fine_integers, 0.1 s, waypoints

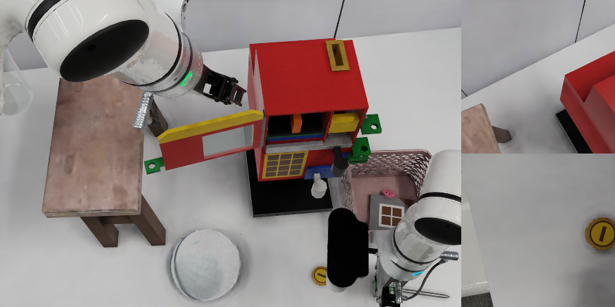R 286 -168 15, -1 -4 -100, 98 -20 0, 16. L 455 70 339, 43 -21 -88, -46 -89 -1, 26. Camera 109 81 834, 46 -6 -88, -12 -99 0
28558,-16760,1503,24163,19661,-456,1567,45502,7008,33863,28598,-6921,7340,2558

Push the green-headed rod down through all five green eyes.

28434,-16807,2795,24188,19701,-435,0,41449,8093,32301,29030,-5891,7730,2646
